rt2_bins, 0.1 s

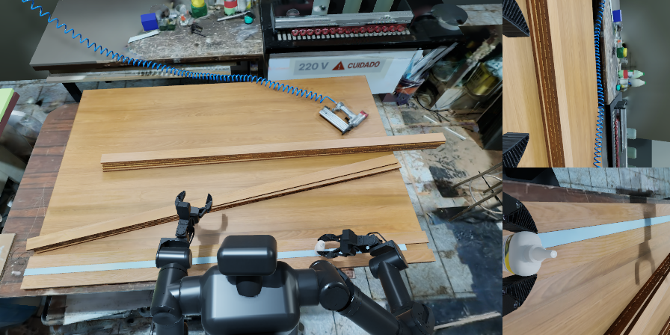R 221 -330 98, 17 75 -64, 98 -22 0, 49. L 471 214 220, 94 -17 -29, -18 -98 0, 105. Camera -108 -2 1424, 50 -3 -87, -6 -100 0

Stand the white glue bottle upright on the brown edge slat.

0 119 123 127 128 128 130 183 128 128 128 128 128 128 0
